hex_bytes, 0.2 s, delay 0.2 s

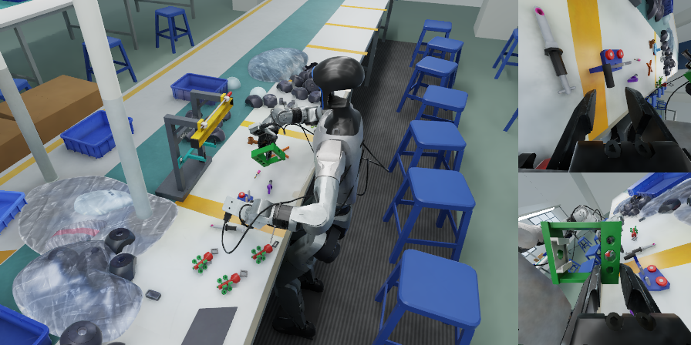R 15 726 973, -16 16 -97, -82 52 22, 22. L -30 818 816, -13 63 77, 37 -69 62, 37. Camera 893, 0 63 78, 100 0 0

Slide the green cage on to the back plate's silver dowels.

7BB8A086C72A5A5703FFF8008008008008008008B4
